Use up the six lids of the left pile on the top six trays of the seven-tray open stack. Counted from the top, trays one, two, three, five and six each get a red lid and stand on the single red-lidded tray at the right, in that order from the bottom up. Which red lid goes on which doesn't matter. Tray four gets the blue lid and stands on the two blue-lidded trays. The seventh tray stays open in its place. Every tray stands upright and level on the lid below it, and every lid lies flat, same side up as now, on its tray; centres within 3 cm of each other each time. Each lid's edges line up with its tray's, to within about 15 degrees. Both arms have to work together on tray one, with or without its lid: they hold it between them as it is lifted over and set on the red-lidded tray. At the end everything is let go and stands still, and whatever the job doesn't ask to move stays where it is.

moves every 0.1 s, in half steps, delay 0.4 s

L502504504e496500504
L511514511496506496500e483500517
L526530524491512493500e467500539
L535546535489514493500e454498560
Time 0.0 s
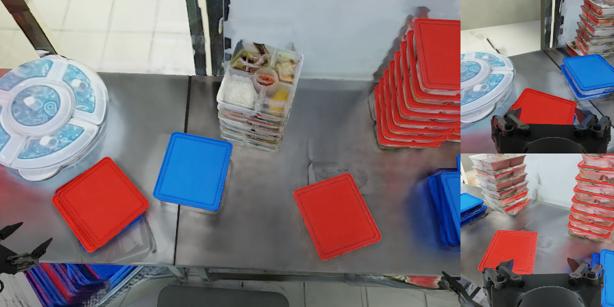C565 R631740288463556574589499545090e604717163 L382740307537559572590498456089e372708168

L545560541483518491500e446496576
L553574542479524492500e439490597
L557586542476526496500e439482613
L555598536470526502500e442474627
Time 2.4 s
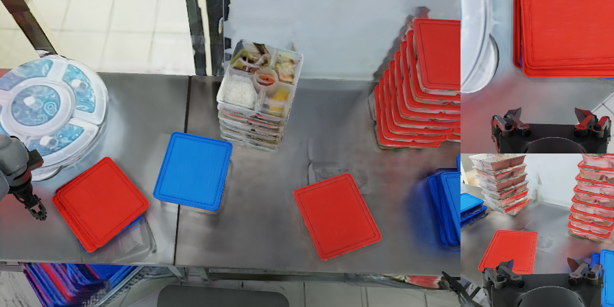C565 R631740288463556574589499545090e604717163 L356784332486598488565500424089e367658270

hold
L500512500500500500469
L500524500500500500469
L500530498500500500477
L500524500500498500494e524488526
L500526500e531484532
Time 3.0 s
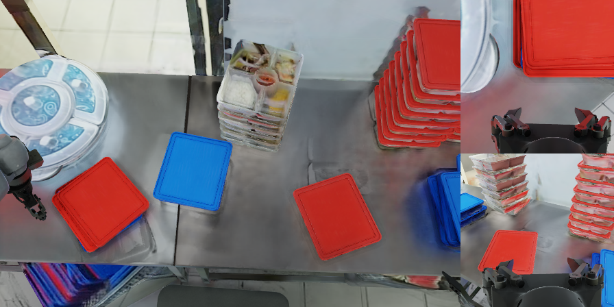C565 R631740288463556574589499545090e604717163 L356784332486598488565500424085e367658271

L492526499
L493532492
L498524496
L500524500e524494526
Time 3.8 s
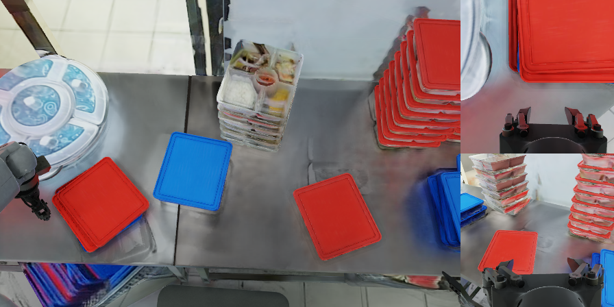C565 R631740288463556574589499545090e604717163 L357794332487598488566500425059e371660278

L500528502e522506524
L500530500e526506530
L494522496
L494524496
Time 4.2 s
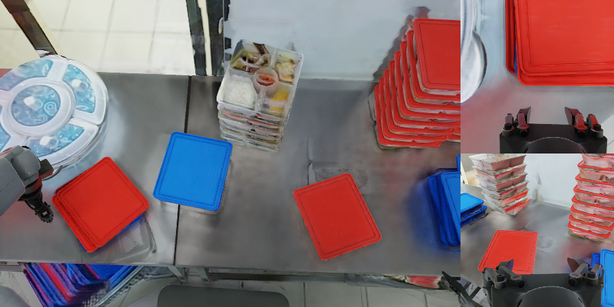C565 R631740288463556574589499545090e604717163 L356799332486598487566500424059e375661283

L498528498
L500530502e518514521
L500530502e520514523
L502520506
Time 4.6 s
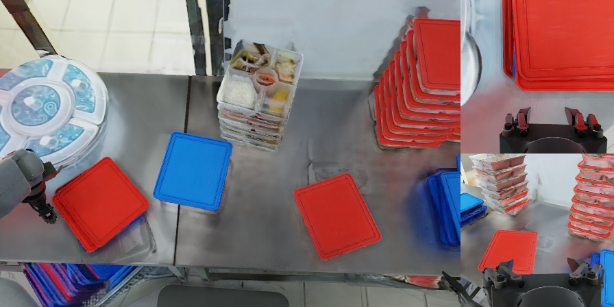C565 R631740288463556574589499545090e604717163 L356805332486598487566500424059e378663287

L511514511
L520508521
L518506519
L513504517498502504500e536502527
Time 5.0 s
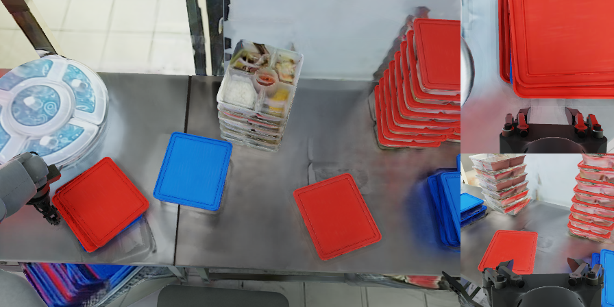C565 R631740288463556574589499545090e604717163 L357810332486598488566499424059e381667290

L518502521496506506500e549502534
L520500525494508506500
L514500521494506506500
L512500523495506508500
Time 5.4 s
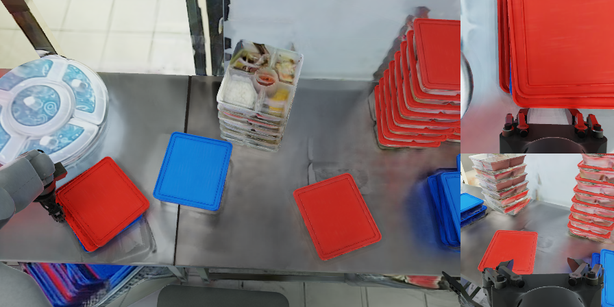C565 R631740288463556574589499545090e604717163 L360812335485598487566500424059e384669293

L516500527493510511500
L518502529493510511500e567518535
L518502527493508511500e565518533
L507500515497506508500
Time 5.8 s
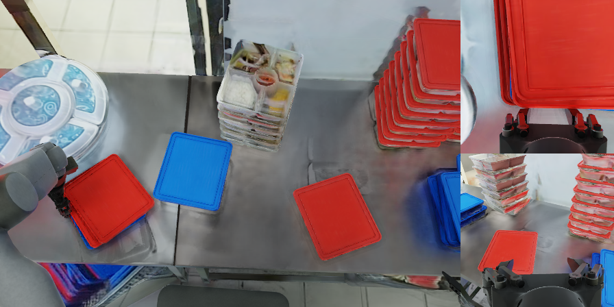C565 R631740288463556574589499545090e604717163 L363812340480597484562500421059e393670300

L503502508498504504500
L494496498
L485490493e514488503
L481456487e512458495
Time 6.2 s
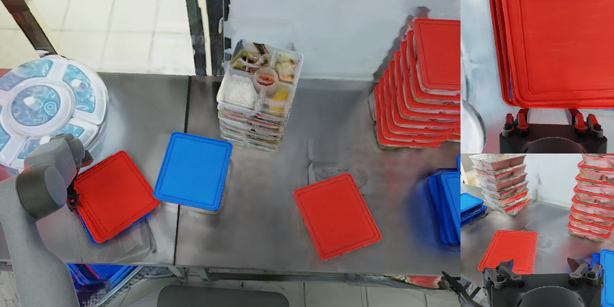C565 R631740288463556574589499545090e604717163 L367812345472594481557500418059e404674305

L477424486
L485406493
L491402493
L496442494
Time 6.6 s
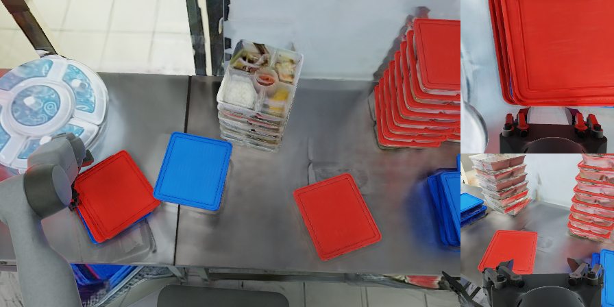C565 R631740288463556574589499545090e604717163 L366810344471594481556500417059e406672306

L500482498
L499502492
L498500496
L498500496
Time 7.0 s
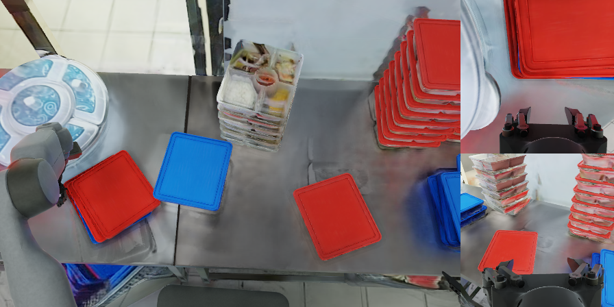C565 R631740288463556574589499545090e604717163 L363793344471594481555501417059e406659302

L498500496
hold
hold
hold
hold
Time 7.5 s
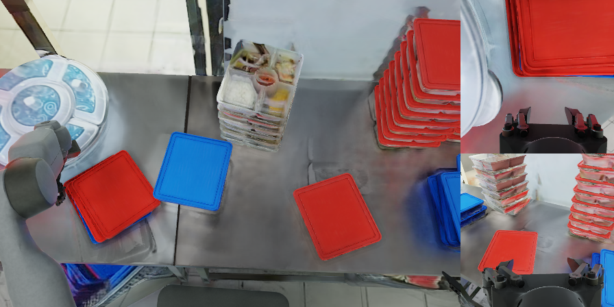C565 R631740288463556574589499545090e604717163 L363792343470594481556500417059e406657302

L502492502500502498500e498494496
L510470505500508496500e495474486
L519440509502514494500e490450473
L531414512503522490500e487426457
L537392509503528488500e481412441
L540376501503534488500e478406423
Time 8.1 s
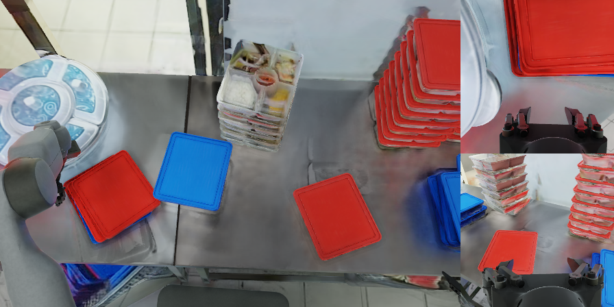C565 R631740288463556574589499545090e604717163 L363790343471594481554499416059e406655300

L542366493503538490500e475404410
L541360483502542494500e474408398
L536362475502544498500e475418390
L530368472504544502500e475430386
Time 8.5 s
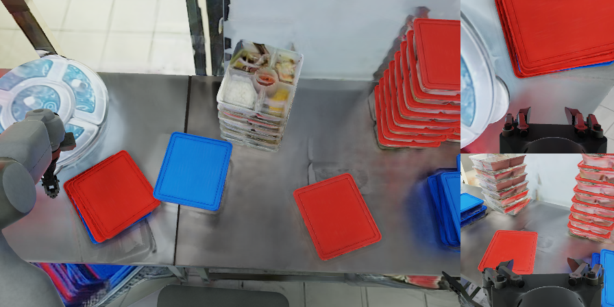C565 R631740288463556574589499545090e604717163 L368772345473595487538497407059e403641291

L521378466504542506500e475444386
L515394467505538508500e478458395
L510414469505530508500e483470411
L506436475503522508500e487482433
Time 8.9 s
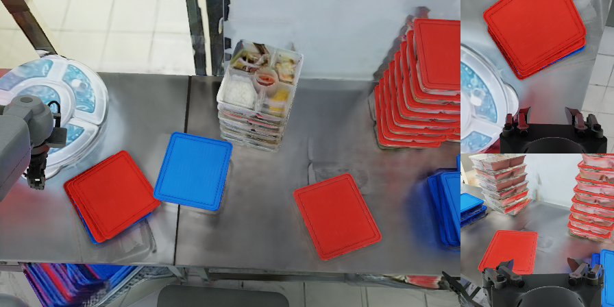C565 R631740288463556574589499545090e604717163 L375743341472596496507498400059e398624271

L505462486502514504500e491492461
L506486496e495498484
hold
hold
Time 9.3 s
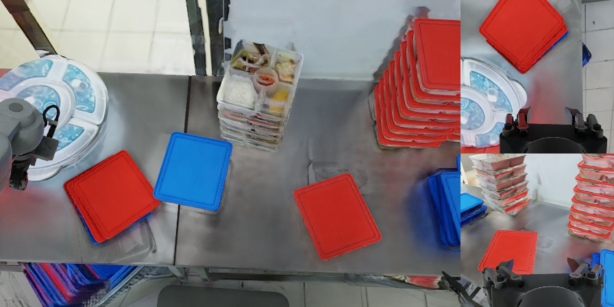C565 R631740288463556574589499545090e604717163 L376722335466594506483500401059e395615252

hold
hold
L499502508500502502500e500502506
L496504528502508504500e501504518
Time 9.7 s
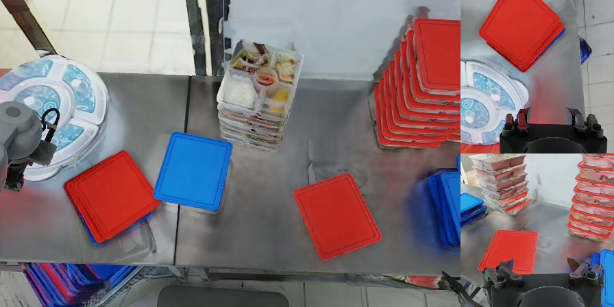C565 R631740288463556574589499545090e604717163 L377719334466594508479500402059e394614247

L497508560507516508500e502510532
L497510589509524509500e502516546
L503516612511534511500e499524558
L510522630513540513500e499532566
L523530641511544511500e500540576
L536540648511548509500e500550582
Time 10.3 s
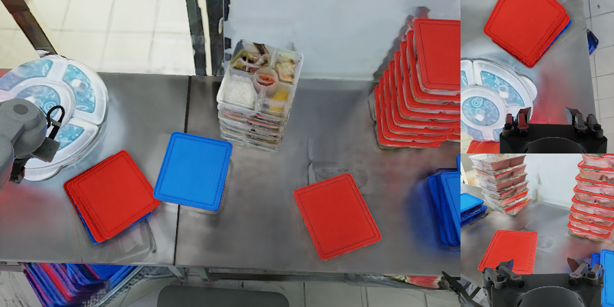C565 R631740288463556574589499545090e604717163 L376720342463592514470502405059e394616252

L548552649511552509500e499560584
L561566640507554508500e499568586
L570582629504554506500e499578584
L571592613502552504500e498586578
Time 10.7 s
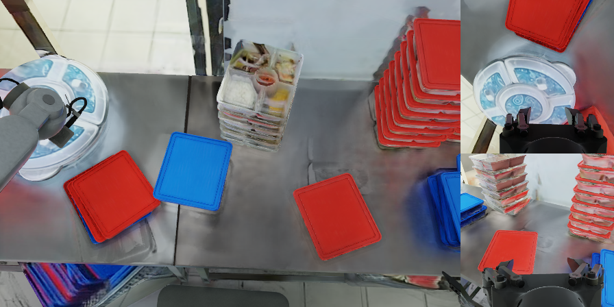C565 R631740288463556574589499545090e604717163 L379725370462586533442505419059e394623265

L571608589496550502500e498592572
L568618569494548500500e499596564
L560624548492544499500e498598556
L546630525488540499500e496600546
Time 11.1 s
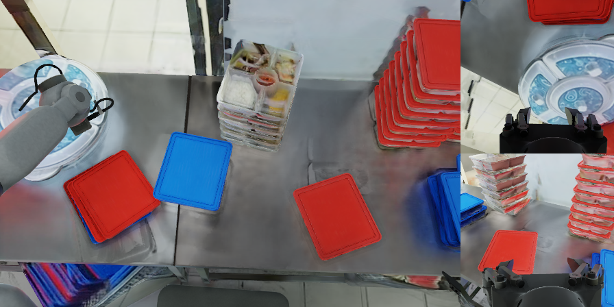C565 R631740288463556574589499545090e604717163 L392738398474582551414504450059e394637282

L535630507486534501500e497598538
L523628492484528501500e496594530
L515622481484526499500e498586522
L502610474484520499500e497578514
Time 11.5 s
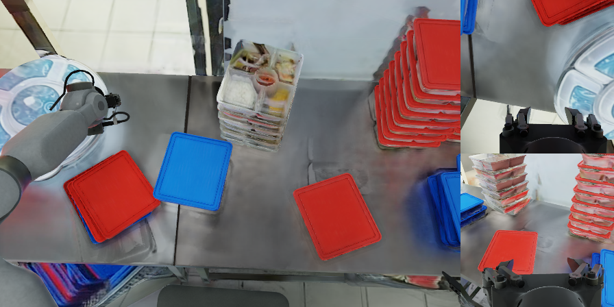C565 R631740288463556574589499545090e604717163 L406763410492585553401501483059e393656294

L494596470484514501500e497566508
L494576474488510499500e498554506
L492556479492508499500e496538502
L491532487494504500500e498524500
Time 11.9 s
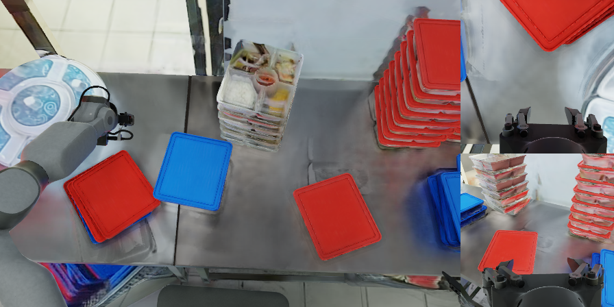C565 R631740288463556574589499545090e604717163 L412788407502590543400499506059e393673300

L498512496e500510500
hold
hold
hold
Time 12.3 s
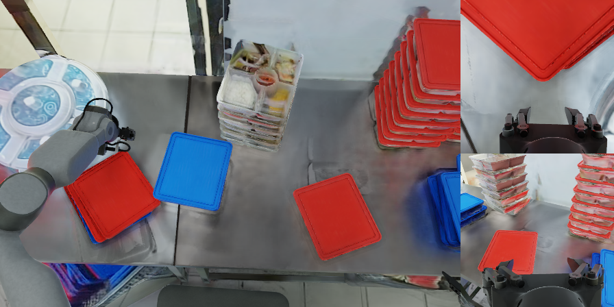C565 R631740288463556574589499545090e604717163 L410802402505594535401500514059e392683301

hold
L501508490
L499516482
L496522474
L494520474
L494524476
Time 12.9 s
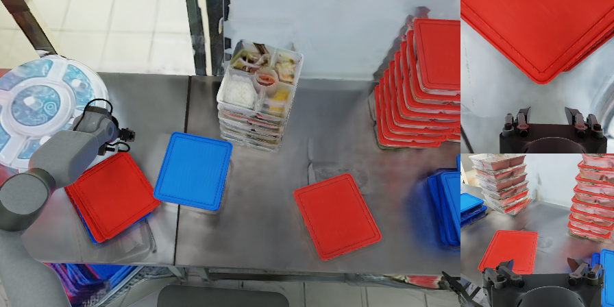C565 R631740288463556574589499545090e604717163 L410803402505594535401500514059e392684301

L494528480e504496502
L492530481e506498504
L497526482
L498514478
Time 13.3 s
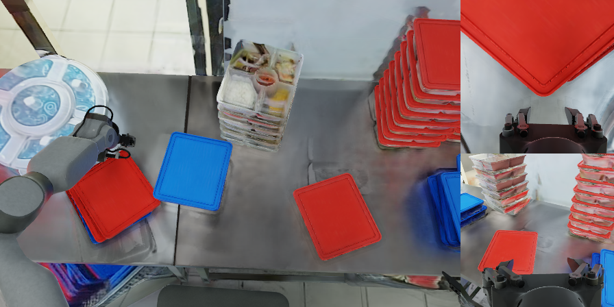C565 R631740288463556574589499545090e604717163 L410807398505594535401500514059e390684300

L496508468
L491502467
L494502472
L502502472496502500500
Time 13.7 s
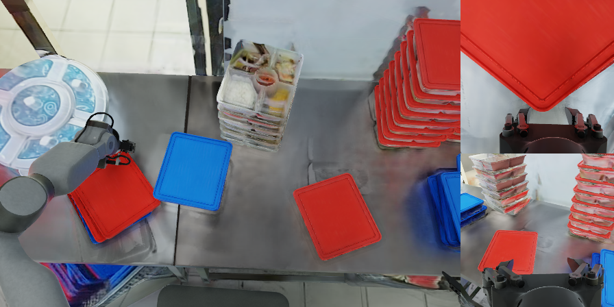C565 R631740288463556574589499545090e604717163 L410811395505594535401500514059e390685300

L506502469494504500500
L507502465492504501500
L505504465492504503500e506480502
L509504467490506503500e513478507
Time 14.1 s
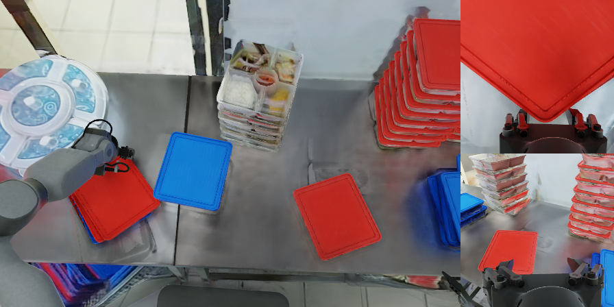C565 R631740288463556574589499545090e604717163 L409812390505594534401500514059e387683298

L515504467488508503500
L516502469488508503500
L516502469488508501500
L516504469488508501500
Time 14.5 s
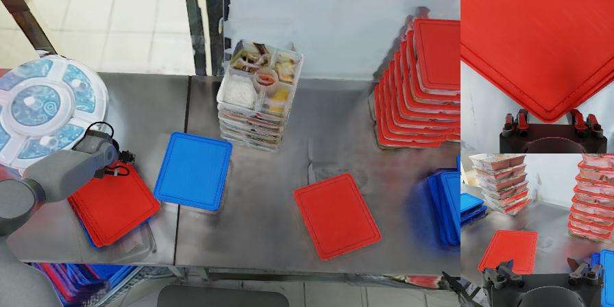C565 R631740288463556574589499545090e604717163 L411812384505595530401500517059e387680298

L516504469488508503500e527480514
L516502469488510503500e535476517
L514502469488510503500
L510502469488506505500
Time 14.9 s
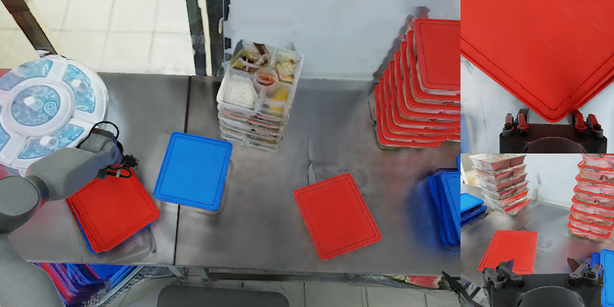C565 R631740288463556574589499545090e604717163 L414812379505597522403500522059e390678299

L512502469488508505500
L516502469488508503500e535480513
L512502469488508503500e541478515
L509502467488508505500
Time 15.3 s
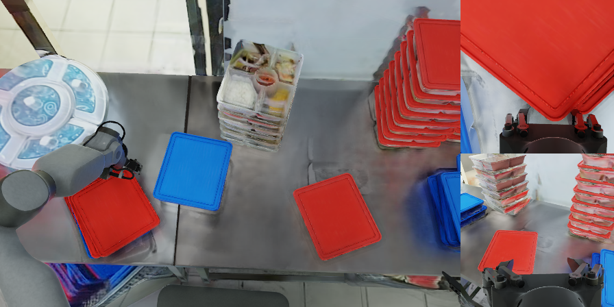C565 R631740288463556574589499545090e604717163 L417812374505599514404500528059e395674301

L505502467488508505500
L510502469490508505500
L509496487494504502500e545480513
L506490504e551478514
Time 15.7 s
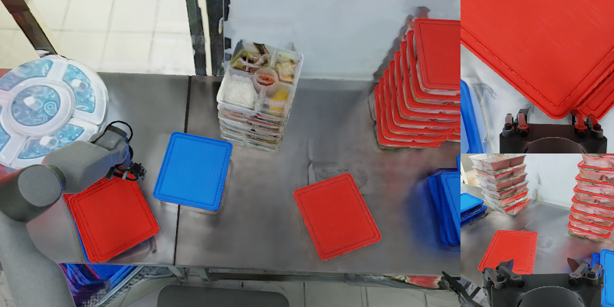C565 R631740288463556574589499545090e604717163 L420812368503600507406500534059e401671304

L499456518
L498426524
L504406520
L505402508e529422480
